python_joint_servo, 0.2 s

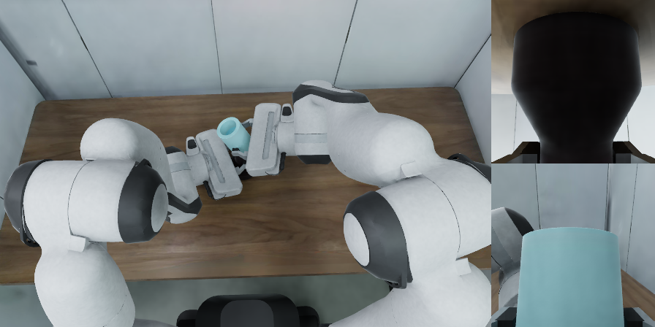R joints 8 8 6 -136 101 116 -98, 489 24 158, 16 96 -24, 99 -17 -1, 63. L joints -6 18 -2 -140 -114 109 26, 486 19 73, 34 -93 -14, 94 35 1, 44. Camera -47 4 1013, 48 0 -88, -3 -100 -2
right.servo_j([0.133, 0.139, 0.110, -2.371, 1.754, 2.025, -1.710])
right.gripper.move(0.063)
left.servo_j([-0.113, 0.315, -0.040, -2.445, -1.990, 1.896, 0.446])
left.gripper.move(0.044)

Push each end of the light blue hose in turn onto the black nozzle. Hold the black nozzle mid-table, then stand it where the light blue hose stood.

right.servo_j([0.103, 0.130, 0.088, -2.407, 1.748, 1.956, -1.747])
right.gripper.move(0.023)
left.servo_j([-0.115, 0.316, -0.038, -2.449, -1.984, 1.889, 0.445])
left.gripper.move(0.000)
